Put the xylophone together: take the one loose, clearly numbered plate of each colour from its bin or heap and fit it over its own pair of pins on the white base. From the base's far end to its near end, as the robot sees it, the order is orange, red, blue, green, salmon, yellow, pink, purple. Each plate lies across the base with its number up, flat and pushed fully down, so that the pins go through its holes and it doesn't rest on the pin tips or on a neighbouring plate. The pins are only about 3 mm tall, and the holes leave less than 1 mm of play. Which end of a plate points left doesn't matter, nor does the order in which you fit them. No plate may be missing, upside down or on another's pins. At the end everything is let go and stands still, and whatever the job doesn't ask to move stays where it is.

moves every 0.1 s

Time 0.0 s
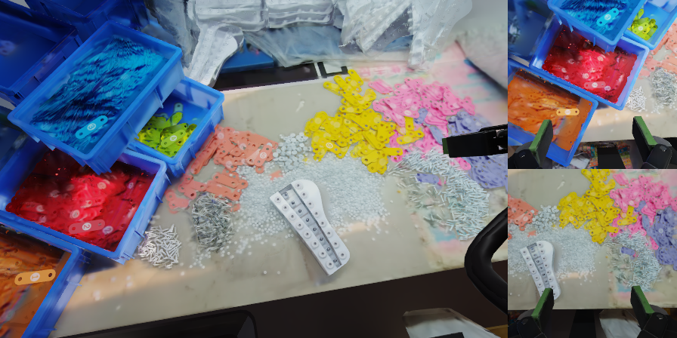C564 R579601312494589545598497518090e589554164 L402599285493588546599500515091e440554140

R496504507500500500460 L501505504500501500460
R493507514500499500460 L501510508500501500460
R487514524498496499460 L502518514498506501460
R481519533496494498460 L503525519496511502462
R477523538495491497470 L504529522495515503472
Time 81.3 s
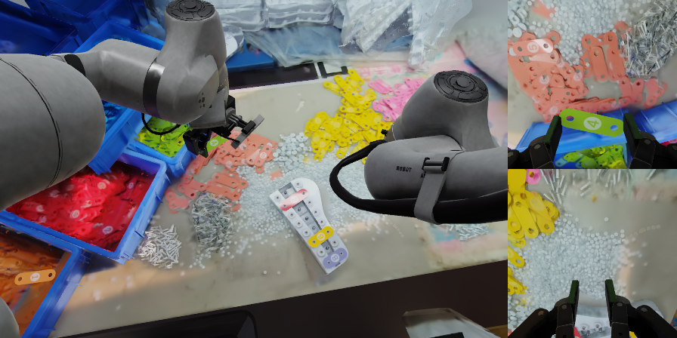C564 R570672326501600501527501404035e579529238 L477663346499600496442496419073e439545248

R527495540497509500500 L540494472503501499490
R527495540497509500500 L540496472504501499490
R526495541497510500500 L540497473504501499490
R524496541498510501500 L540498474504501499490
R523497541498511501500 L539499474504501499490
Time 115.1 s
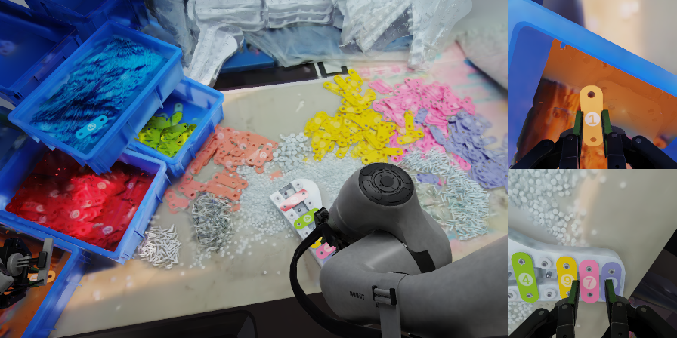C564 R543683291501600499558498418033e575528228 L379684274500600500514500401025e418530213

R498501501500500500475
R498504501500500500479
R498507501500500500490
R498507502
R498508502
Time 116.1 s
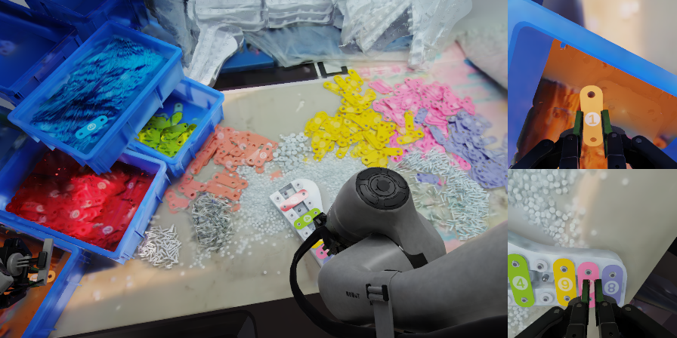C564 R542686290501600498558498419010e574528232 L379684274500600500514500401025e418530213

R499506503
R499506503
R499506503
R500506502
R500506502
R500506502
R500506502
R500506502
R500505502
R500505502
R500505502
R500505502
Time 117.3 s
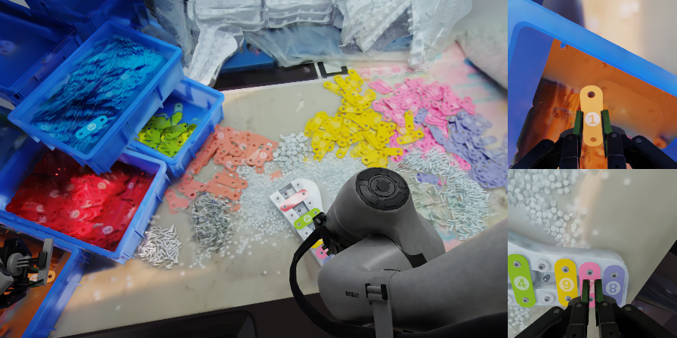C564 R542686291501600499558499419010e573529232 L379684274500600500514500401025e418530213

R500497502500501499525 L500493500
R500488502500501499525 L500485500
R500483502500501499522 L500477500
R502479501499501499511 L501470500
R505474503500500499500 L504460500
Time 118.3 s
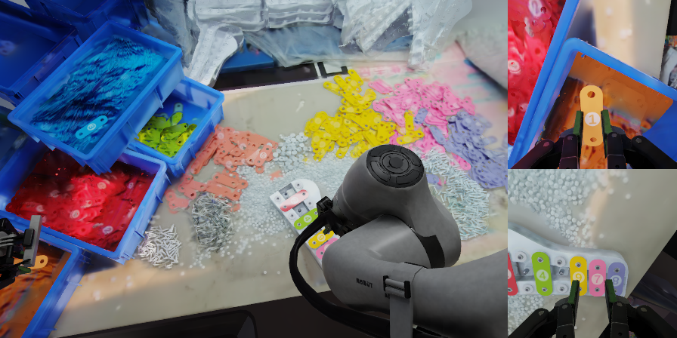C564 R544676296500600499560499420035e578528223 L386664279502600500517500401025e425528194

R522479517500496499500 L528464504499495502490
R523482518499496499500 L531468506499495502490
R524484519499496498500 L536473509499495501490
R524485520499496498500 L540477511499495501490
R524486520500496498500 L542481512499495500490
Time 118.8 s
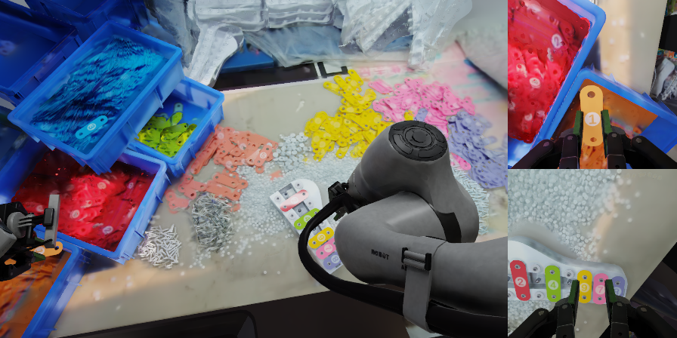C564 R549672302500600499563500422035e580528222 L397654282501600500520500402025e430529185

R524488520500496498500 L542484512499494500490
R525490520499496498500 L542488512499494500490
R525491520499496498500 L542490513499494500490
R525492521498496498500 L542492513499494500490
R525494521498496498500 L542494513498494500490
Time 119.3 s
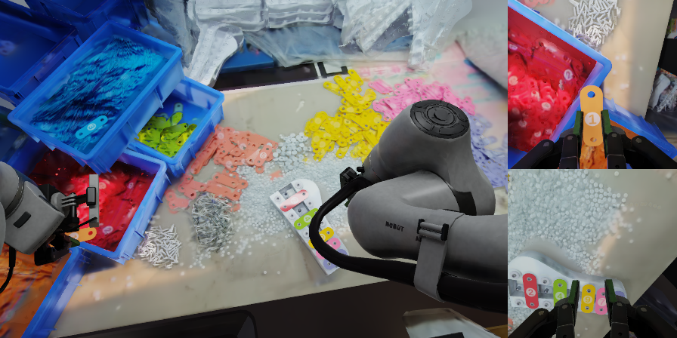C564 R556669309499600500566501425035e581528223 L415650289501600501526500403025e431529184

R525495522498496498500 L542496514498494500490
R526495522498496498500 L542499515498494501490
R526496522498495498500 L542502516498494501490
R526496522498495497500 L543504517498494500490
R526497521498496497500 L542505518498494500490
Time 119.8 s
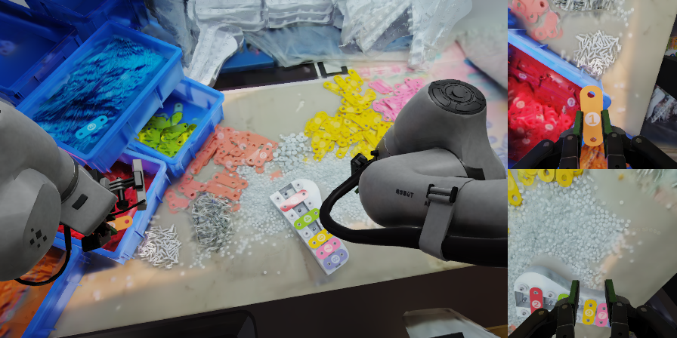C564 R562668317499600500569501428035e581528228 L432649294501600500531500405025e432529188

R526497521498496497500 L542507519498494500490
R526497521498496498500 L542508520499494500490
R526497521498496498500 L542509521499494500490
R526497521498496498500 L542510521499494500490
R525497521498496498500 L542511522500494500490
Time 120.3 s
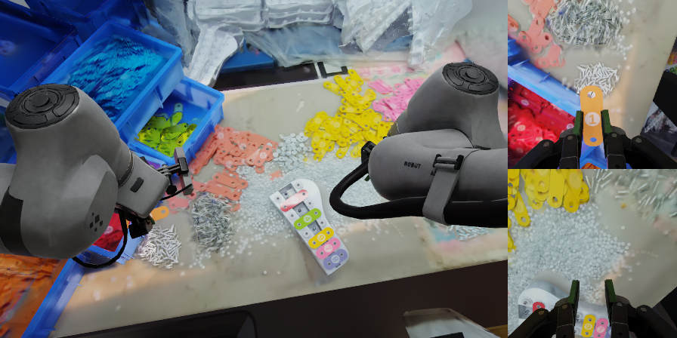C564 R569668325499600501572501431035e580528234 L448651299501600499536499407025e434528197

R525498521498496498500 L542512522500494500490
R525498521498496498500 L542513522500494500490
R525498521498496498500 L542514522500494500490
R524498521498496499500 L542514523500494500490
R524498521498496499500 L541515523500494500490
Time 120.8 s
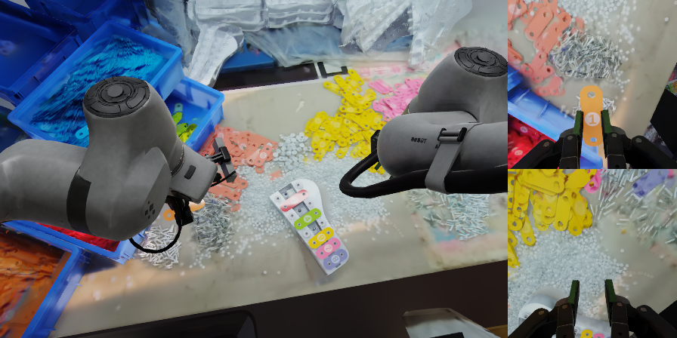C564 R576668333500600501576501435035e580529240 L465655304502600498541498409025e435529208

R524499521498497499500 L540515524500494501490
R523499521498497500500 L539516524500495501490
R522499521498497500500 L539517524500495502490
R522499521497497500500 L539518524501495502490
R522499520497497500500 L539519525501495501490
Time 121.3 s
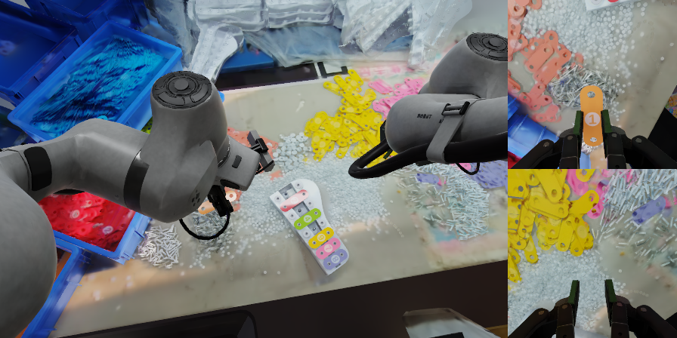C564 R583668340500600501579501438035e580531246 L481660310502600498545497411025e438531220

R523499521498497500500 L539520525501494501490
R523499521498497500500 L538520525501494501490
R523499521498497500500 L538521525501494501490
R523500521498497500500 L539521525501495501490
R522500521498497500500 L539522525501495501490
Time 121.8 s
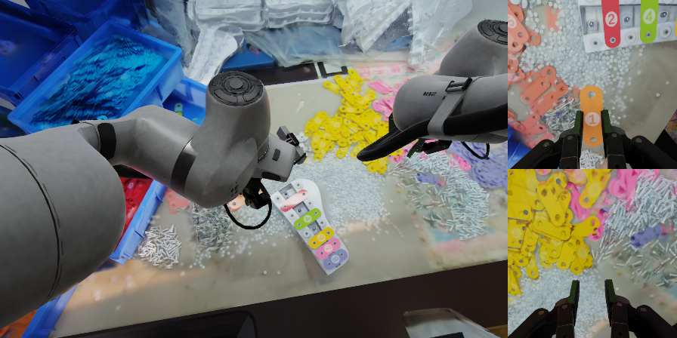C564 R589669348500600501581501442035e580533253 L497666315502600497550496414025e442536233

R522500520498497500500 L539523525501495501490
R523500520498497500500 L538524526501495502490
R523500521498497500500 L537526526501495502490
R518499515498497500500 L524520522501496502490
R517498514498498500500 L519520521501496502490
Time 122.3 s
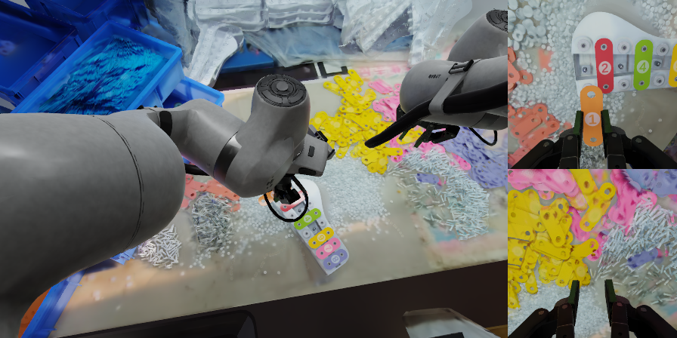C564 R595670354500600502583500445035e580536259 L511673319503600497553495416025e447543243

R515498512498498500500 L515518521502496502490
R515497512498498500500 L514516520502496503490
R513497509 L509513517502497503490
R512497507 L507513515502497503490
R511497506 L504513514502498503490
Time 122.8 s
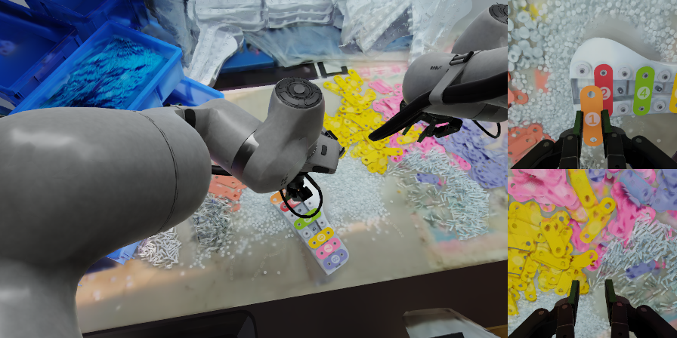C564 R598671358501600501585500447035e580538262 L518678322504600496556495417025e451549249

R511497505 L502512514502498503490
R510497505 L501511513502498503490
R510496505 L500511513502499503490
R510496504 L500510512502499503490
R510496504 L499510512502499503490
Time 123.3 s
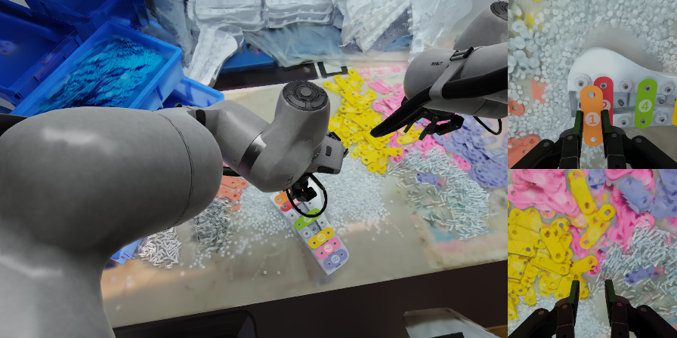C564 R600671360501600501585500447035e580539264 L521682324503600496556494418025e453552252

R509496503 L499509512502499503490
R508496502 L497507511503499503490
R507496501 L496504510503499503490
R506495500 L494503510503499502490
R506495499 L494501510503498502490
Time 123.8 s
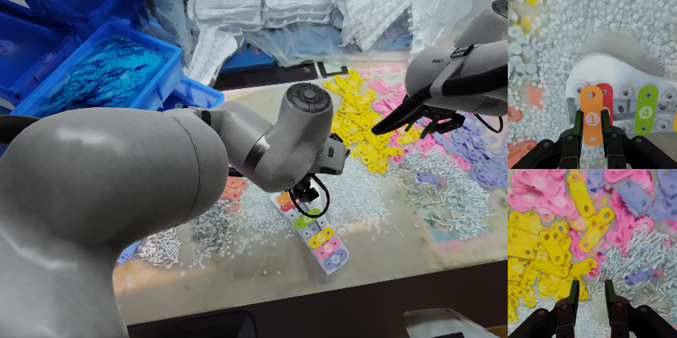C564 R601671361501600501585500447035e580539265 L523683324503600496556494418025e454553253

R506495500 L493501510503498502490
R504497500 L494501510503499502490
R502498500 L495501508502499502490
L498501505
L499502503
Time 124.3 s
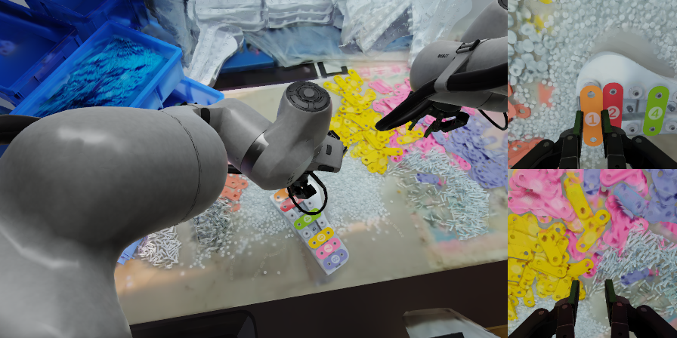C564 R602670361501600500585499447035e581539265 L521683326501600498558497418025e454554253

L500502501
hold
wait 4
L500501500
L500504500
L500504500
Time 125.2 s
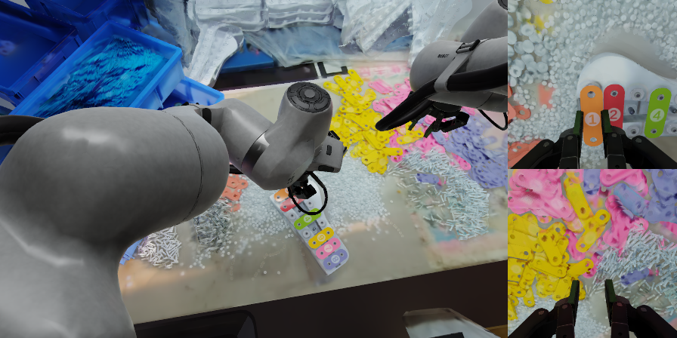C564 R602670361501600500585499447035e581539265 L521684327501600498558497418025e454554253

L500505500
L500504500
L500503500
L500503500
L500503500
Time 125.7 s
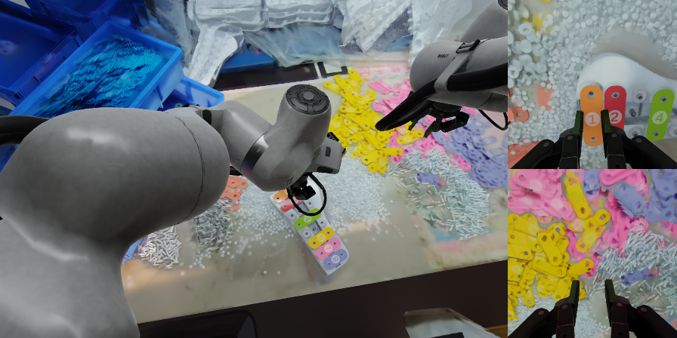C564 R602670361501600500585499447035e581539265 L521685327501600497558497418025e454555254

L500502500
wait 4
L500501500
L500503500
L500502500
L500502500
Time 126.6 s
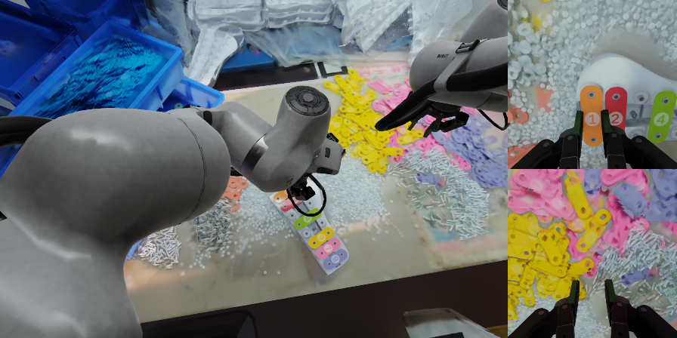C564 R602670361501600500585499447035e581539265 L521686327501600498558497418025e455555254

hold
hold
L500501500500500500514
L500500500500500500510
L500500500500500500510
hold
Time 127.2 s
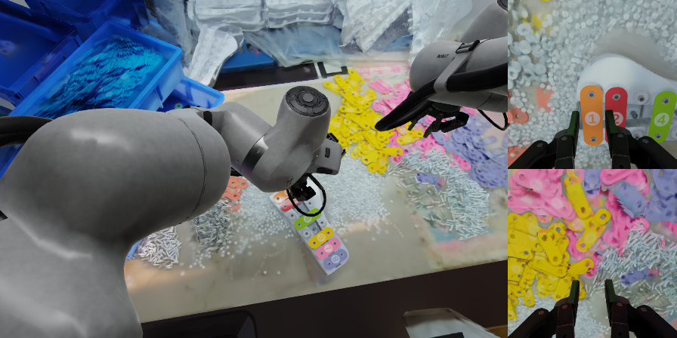C564 R602670361501600500585499447035e581539265 L521686327501600498558497418034e455555254

L500494500
L500488500
L500488500
L500489498
L498491496
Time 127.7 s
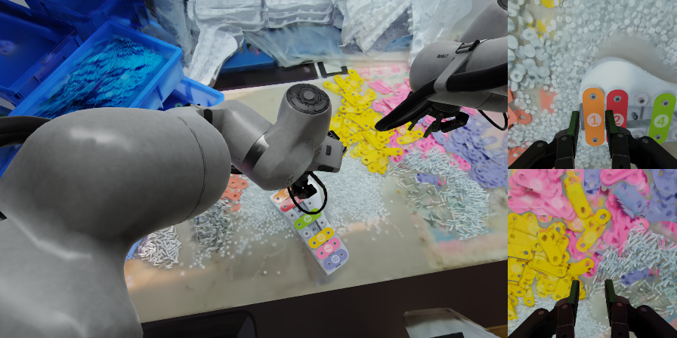C564 R602670361501600500585499447035e581539265 L521686328502600499558498418034e455555254

L498492495
L497492495
L497492495
L497492495
L497494495
L498496495
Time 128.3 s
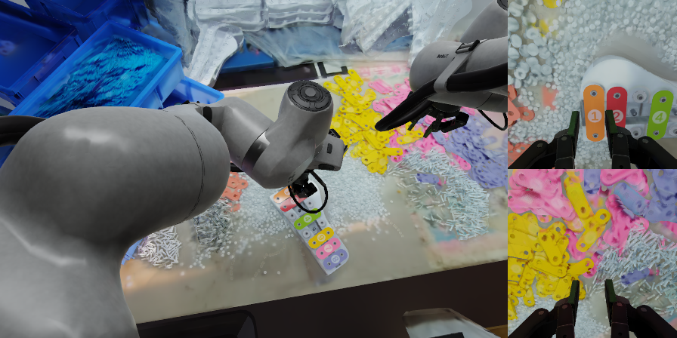C564 R602670361501600500585499447035e581539265 L521684328501600499558498418034e454554254

L499499495
L499501495
L500502496
L500501498
hold
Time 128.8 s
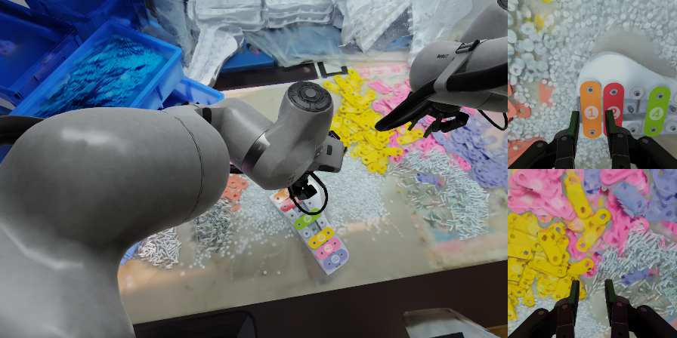C564 R602670361501600500585499447035e581539265 L521684326501600498558498418034e454554253

hold
hold
hold
L500500500501500499476
L500501500501500499476
L500504500501500499479
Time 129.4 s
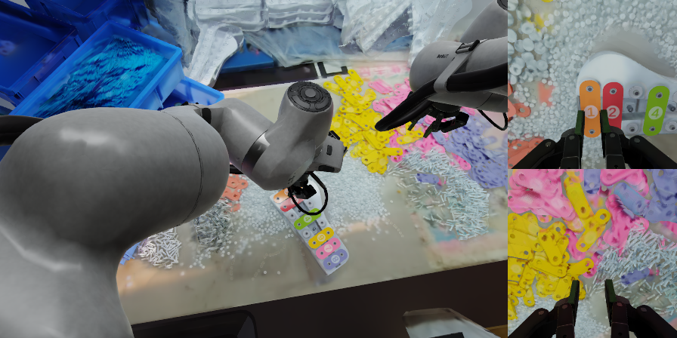C564 R602670361501600500585499447035e581539265 L521683326501600498558498419017e454554253

L500507501500500499489
L500506501
L500507502
L501508503
L501509503
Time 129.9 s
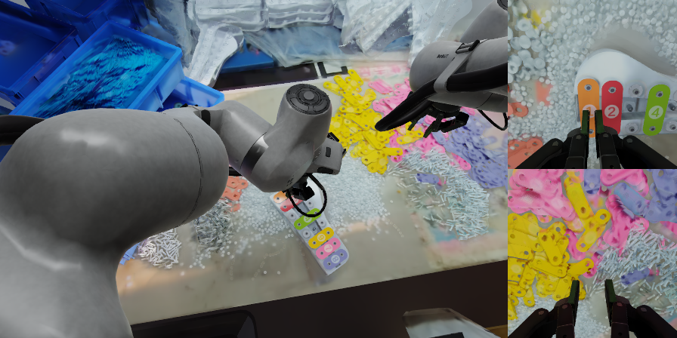C564 R602670361501600500585499447035e581539265 L520684325501600497558497419010e454553253

L502511504
L502510504
L502509505
L502508505
L502508506
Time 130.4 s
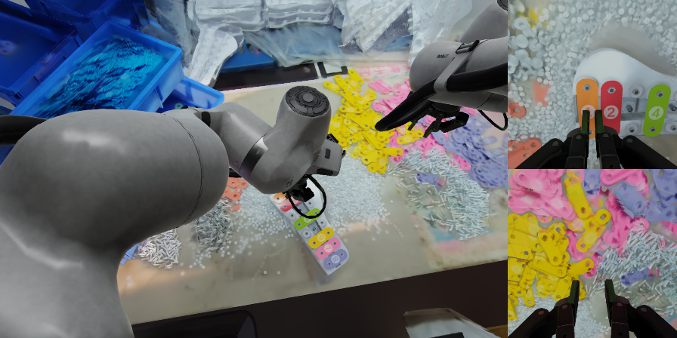C564 R602670361501600500585499447035e581539265 L520685325501600497558497419010e454554253

L502507506
L502507505
L501505505
L501502504
L501502504
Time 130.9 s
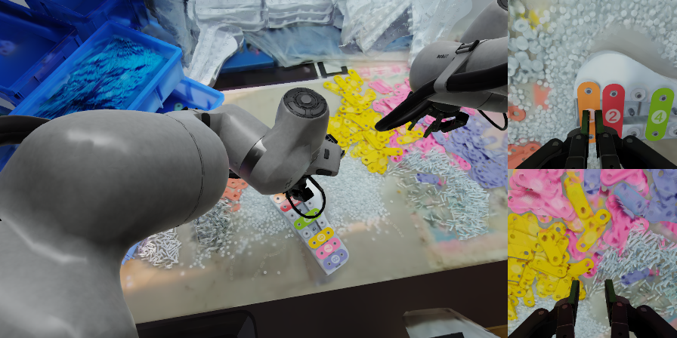C564 R602670361501600500585499447035e581539265 L520686326502600498558497419010e454554254

L501502503
L501502503
L501502501
L500502500
L500502500
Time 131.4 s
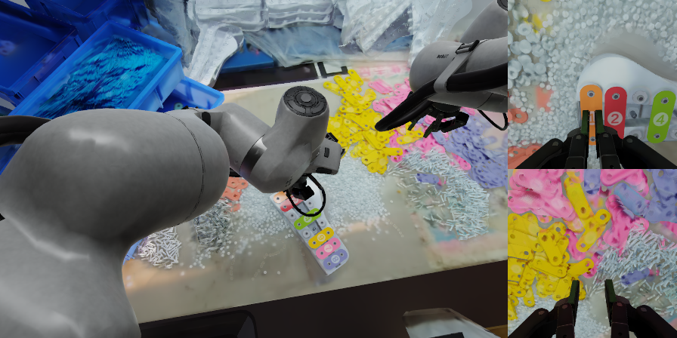C564 R602670361501600500585499447035e581539265 L521686327502600498558497419010e454555254

L500502499
L500502499
L500502499
L500502499
L500502499
L500502499
L500502499
R494500499 L500494499500500501525
R489499499 L500486499500500501525
R480499499 L495479500500500501523
R473498498 L490472502500500501513
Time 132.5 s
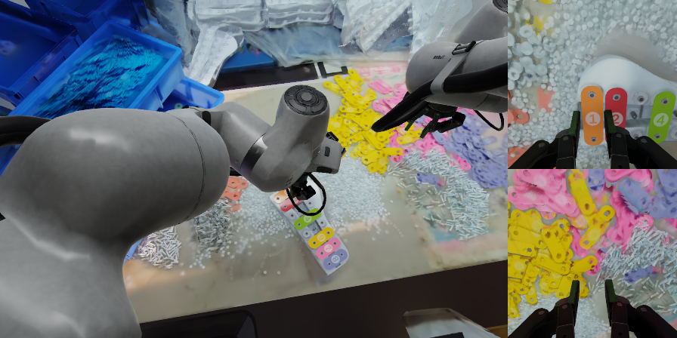C564 R600670361500600500585500447035e580539265 L521686327502600498558497419032e455555254

R469498498 L481463504
R468497498 L472455504
R470497498 L465451504500498500500
R471498497 L461449502
R472498497 L458452498
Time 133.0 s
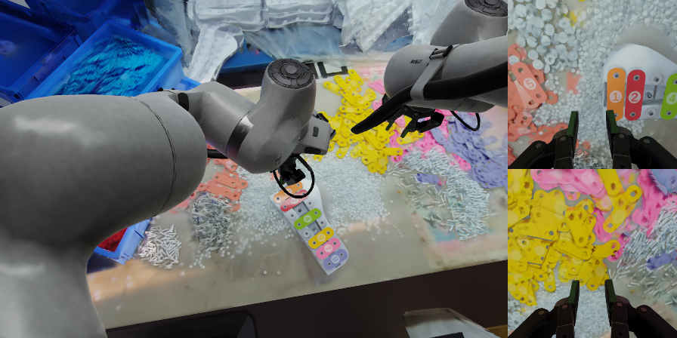C564 R586669360499600500585501447035e577538263 L513675333502600499558498419036e450550251

R473498497 L457454495499498501500
R473498498 L457456493
R473498498 L457458492499498501500
R473499498 L457459492
R473499498 L457460492499497500500
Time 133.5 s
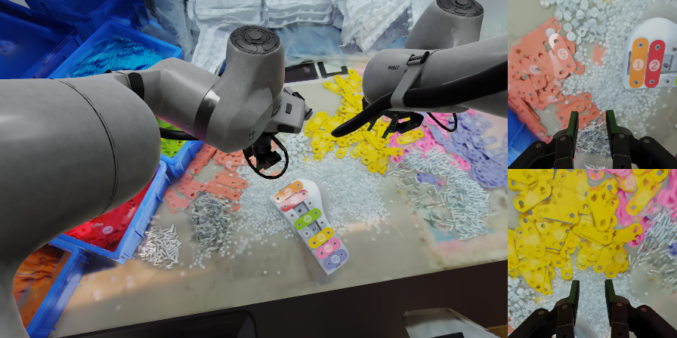C564 R575669360499600500584501446035e575537261 L499664337501600499560499420036e444544246

R473500498 L456460492
R473500498 L456461492
R473500498 L456461492
R473500498 L457462492499498500500
R474500498 L457463491
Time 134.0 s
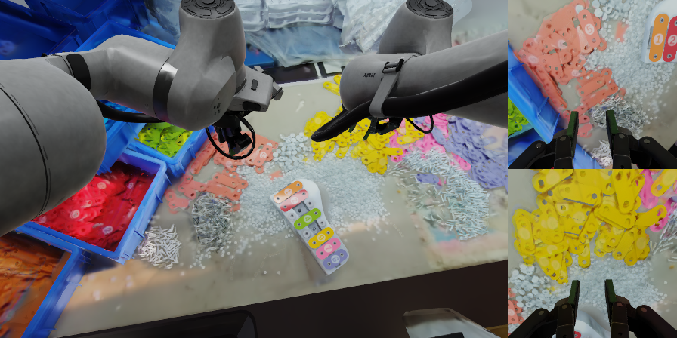C564 R563669359499600500584501446035e572537261 L484653341501600499561499421036e440540241

R474500499 L458464491499498500500
R474500499 L458465491
R473501500 L458466492500498500500
R473501501 L458467492500497500500
R472502502 L459467493
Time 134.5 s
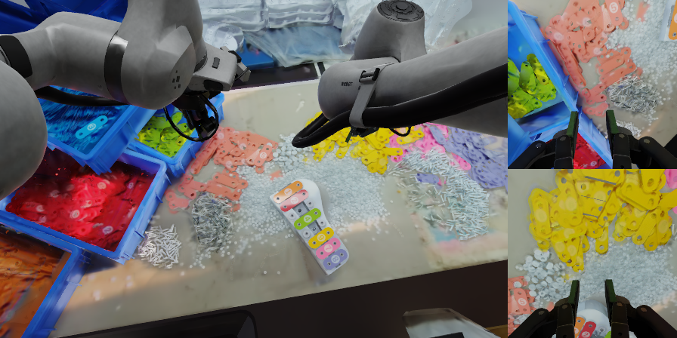C564 R552669357499600500584501446035e569537260 L468645344500600500563500422036e436537237

R472502503 L459468492
R472503504 L459468493
R472504505 L460468495499498499500
R472505506 L460468496499498498500
R472507507 L460469497499498498500
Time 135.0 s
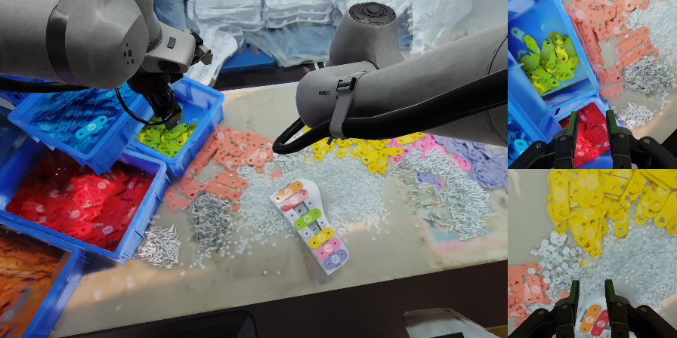C564 R541668355498600500584501447035e567537260 L453638346500600500564500423036e433536234

R472509508 L460471497
R472511508 L460472498499498499500
R471512509 L461473498
R471512509 L461475498499498499500
R471513509 L461476498
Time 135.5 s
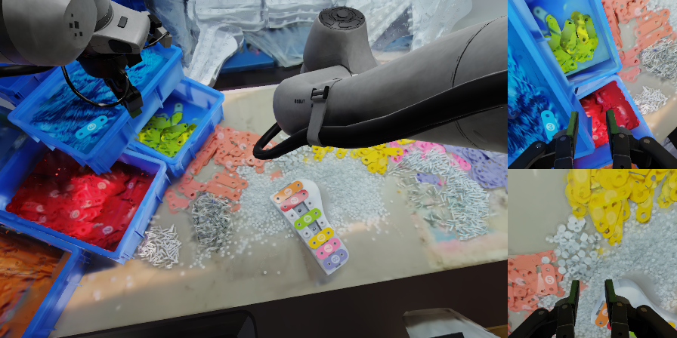C564 R530670354498600500584501447035e563539261 L437631349499600500566501425036e430535233

R471513509 L460480499499498498500
R471514509 L460482500499498498500
R471515509 L460488501499498498500
R471517509 L460493502499498498500
R471519509 L462501502499498498500
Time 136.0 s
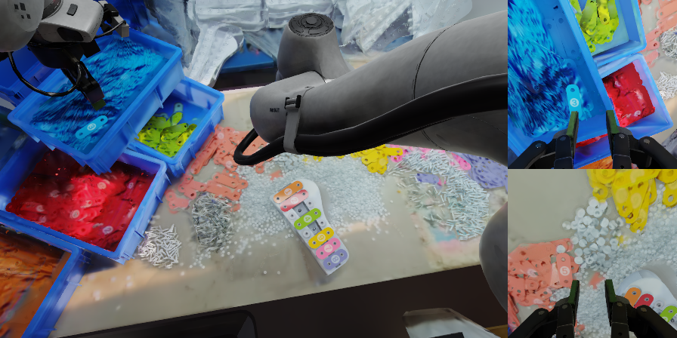C564 R518673354499600500585501447035e559542264 L418628352499600501567501426036e426536235

R472520509 L464508503498498498500
R473523509 L470517502499498498500
R474524509 L475524502500498498500
R477526510 L485528502500498498500
R481526510 L492528500501498498500
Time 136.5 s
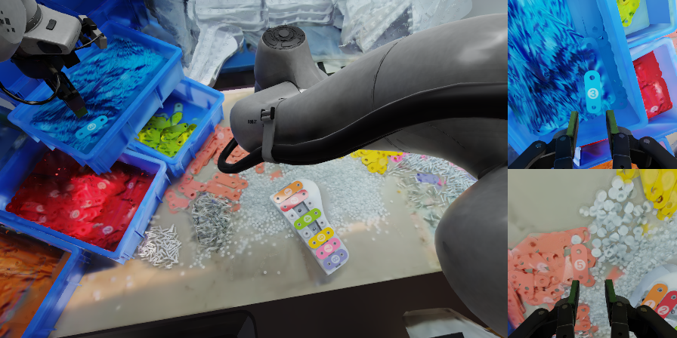C564 R509679353499600500585501447035e554545267 L406638353498600498569500427036e423539240

R486525510 L498524498501499498500
R491519510 L501513496502499498500
R494517510 L502508494502499498500
R495516509 L503505493502499498500
R495515508 L503504492502499498500
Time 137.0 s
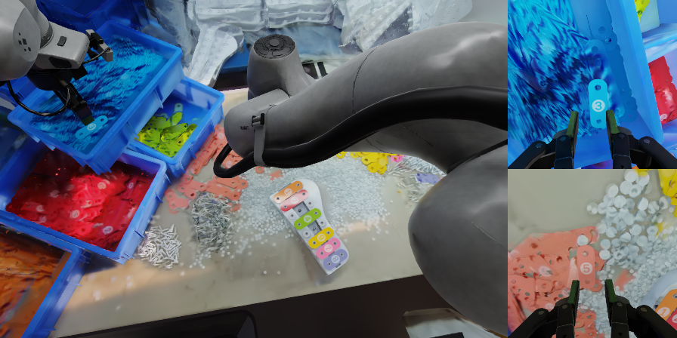C564 R506683354499600500584501446035e552548270 L405647354498600498569500427036e422541243

R496515508 L503504492
R496515507 L503504492
R496514508 L503504492
R496514507 L503503492
R496514507 L503503492
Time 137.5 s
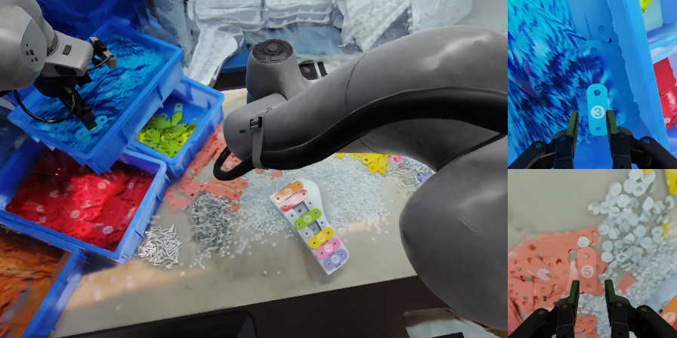C564 R506686354499600500584501446035e551550271 L405650354498600498569500427036e422542244

R496512507 L503499493
R496510507 L503497493
R497509508 L503494493
R497508508 L503493493
R497508507 L503493493
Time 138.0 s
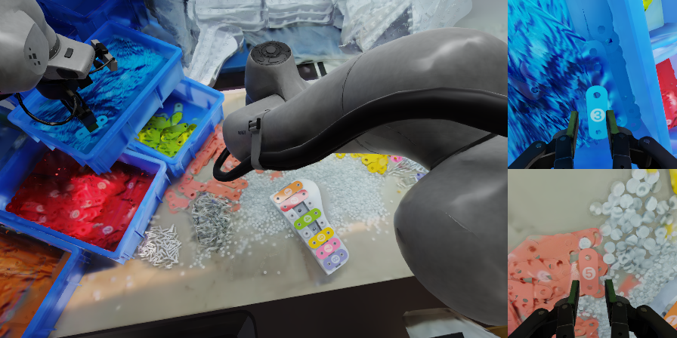C564 R505687354500600500585500447035e550551272 L405652354499600499569500427036e422542244

R498507506 L503493493
R499506504 L502493493
R500503502 L502493493
L501494494
R501498499 L501496496
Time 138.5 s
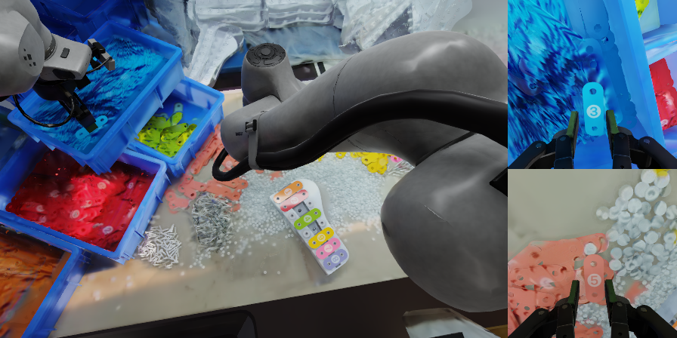C564 R505689356501600500585500447035e549553273 L406650352500600500570500428036e422541242

R501497498 L501499498
R502497498
R502498498 L501502502
R502498497 L501502502
R502498497 L501501503
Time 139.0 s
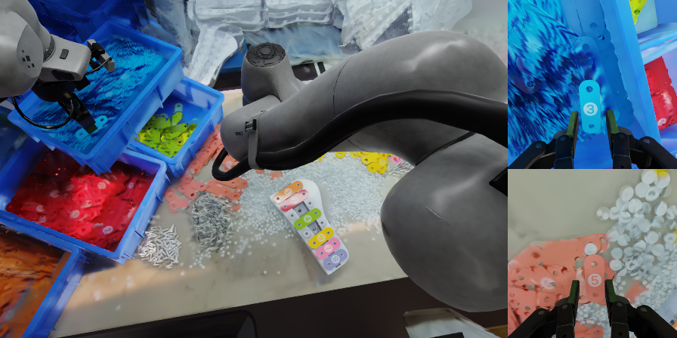C564 R505689356501600500585500447035e549553273 L406650352500600500569500428036e422540241

R502498498 L500501502
R501497498 L499501502
R501497499 L499501502
R501497499 L499501502
R501498499 L500501502
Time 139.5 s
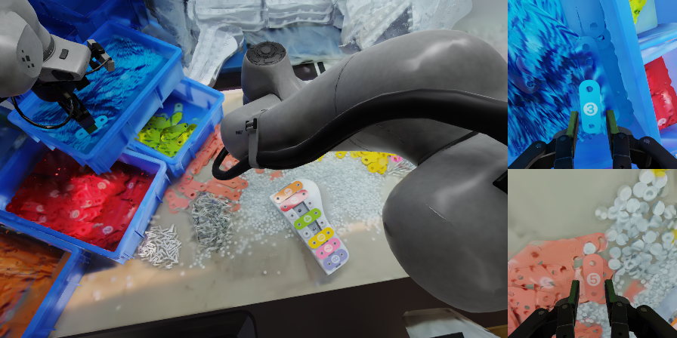C564 R505689356501600500584499447035e549552273 L406650352500600500569500428036e422540241

L500501502
L500501503
L500501502
L500500502
L500500502
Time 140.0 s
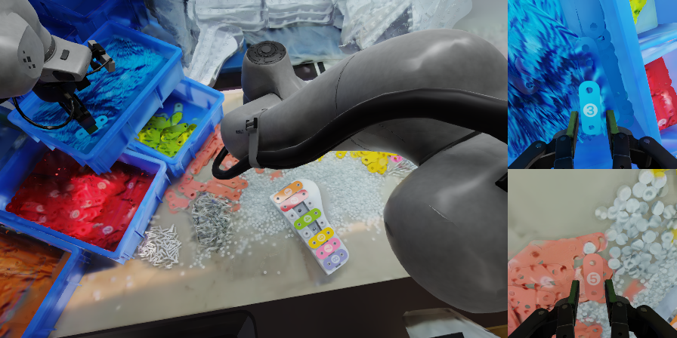C564 R505689356501600500584499446035e549552273 L406650352500600500569500428036e422540242

L500499502
L500499502
hold
hold
hold
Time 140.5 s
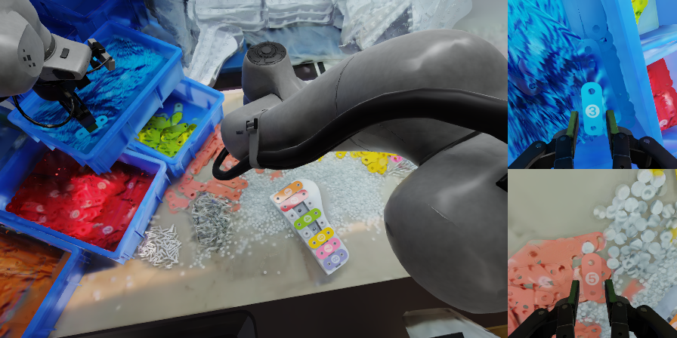C564 R505689355501600499584499447035e549552273 L406650352500600500569500428036e422540242

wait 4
R501504501 L500503500
R502507501 L501505501
R501507501 L501506501
R500509502 L500507501
R499511503 L500508502
R498514504 L500508502
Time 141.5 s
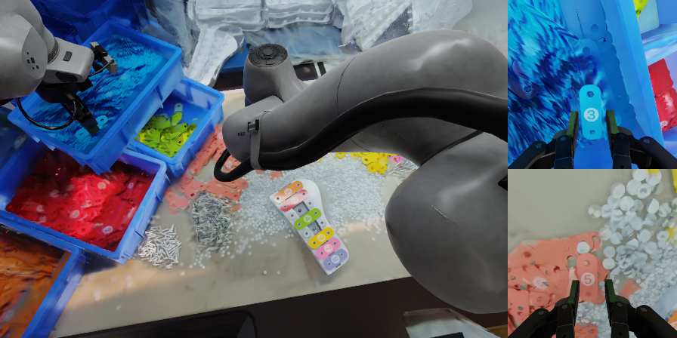C564 R506690354501600499584498446035e550552273 L406652352500600499569499428036e422541243

R498514505 L500507502
R497513505 L500505503
R497511506 L500503503
R497509506 L500502503
R497508506 L500501502
